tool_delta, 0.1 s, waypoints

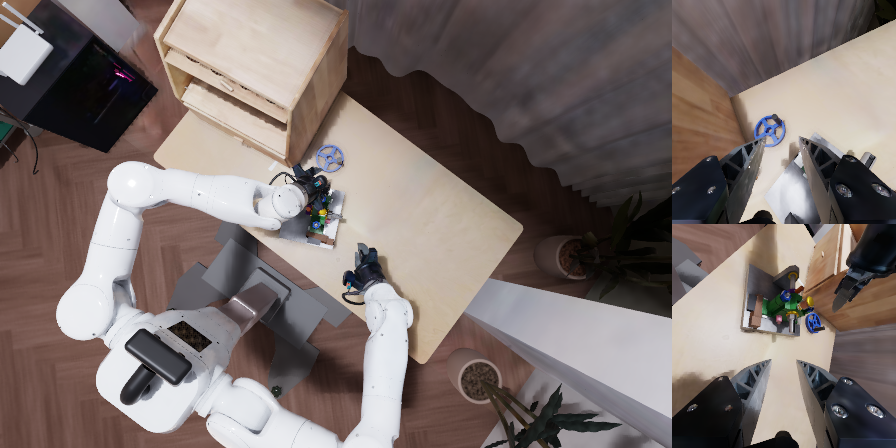R 69 1093 -24, -26 77 58, 15 -56 81, 31. L -41 1107 193, 44 79 43, 50 18 -85, 39. Camera 1280, 0 100 5, 100 0 0

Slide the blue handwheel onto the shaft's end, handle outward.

R497499497499504518499 L497499521505495482501
